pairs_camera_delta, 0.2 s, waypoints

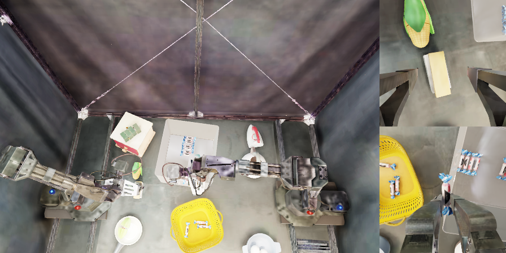R 7 217 1065, -22 44 87, -9 -90 43, 9. L -244 257 1161, 33 6 94, 94 10 -33, 62. Camera 1243, 0 -43 -90

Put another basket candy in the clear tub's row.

R: position x=-10 y=-72 z=+35 rotation rx=-0.3 ry=+0.2 rz=+2.7 grip=-7 | L: position x=+0 y=+0 z=+0 rotation rx=+0.0 ry=+0.0 rz=+0.1
